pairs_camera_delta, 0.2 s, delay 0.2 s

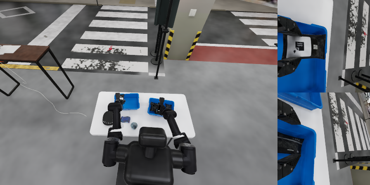R 200 132 1402, -21 -21 95, 97 11 24, 85. L -222 104 1400, -7 -4 100, 100 -4 6, 57. Camera 1285, 3 -62 -79

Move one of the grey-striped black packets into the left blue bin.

R: position x=-7 y=+41 z=+48 rotation rx=-0.5 ry=+1.5 rz=+2.1 grip=-1 | L: position x=+0 y=+33 z=+35 rotation rx=-0.2 ry=+0.1 rz=+0.4 grip=-40
